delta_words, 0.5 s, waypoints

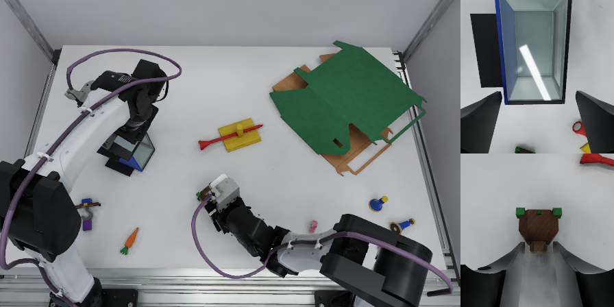R -34 815 236, -59 41 70, 77 0 64, 36. L -238 733 380, -48 85 24, 41 -3 91, 86. Camera 860, 0 91 42, 100 0 0

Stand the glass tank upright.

R down 1 near 1 tipaway 0 open 1 L left 2 down 18 near 3 tipnear 1 open 1
